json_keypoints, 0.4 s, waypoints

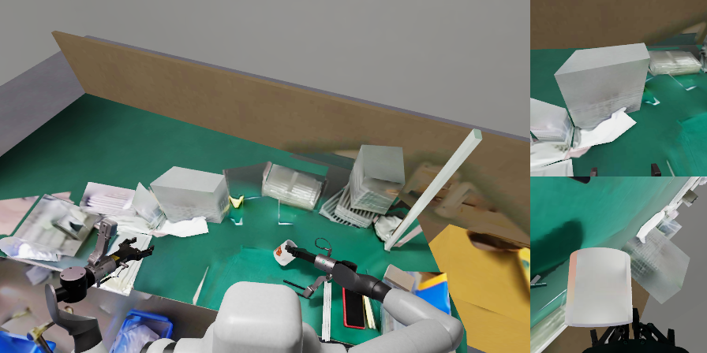R 438 -99 121, 50 80 -33, -41 56 72, 4. L 358 429 283, 75 -32 -58, -37 -93 3, 71. Camera -59 -8 1217, 62 1 -78, 3 -100 1
{"right": {"points": [378.0, -194.9, 161.1, 442.8, -105.5, 112.6, 432.8, -92.1, 130.0]}, "left": {"points": [268.6, 466.9, 353.1, 341.6, 387.0, 284.4, 375.2, 471.1, 281.9]}}

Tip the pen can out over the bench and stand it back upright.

{"right": {"points": [363.0, -174.5, 168.8, 418.5, -83.3, 113.0, 406.2, -71.6, 123.5]}}
